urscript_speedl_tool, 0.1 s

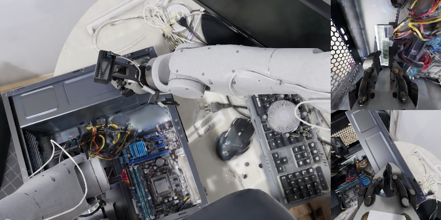R -128 1070 321, -73 67 12, 17 0 99, 0. L -201 1210 70, -12 99 1, 91 11 40, 18. Camera 1277, 0 97 22, 100 0 0

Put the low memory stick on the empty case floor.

speedl(in_tool([0.000, 0.000, 0.000, 0.00, 0.00, 0.00]), a=5) # right
rq_move(255) # right
speedl(in_tool([0.000, 0.000, 0.000, 0.00, 0.00, 0.00]), a=5) # left
rq_move(216) # left
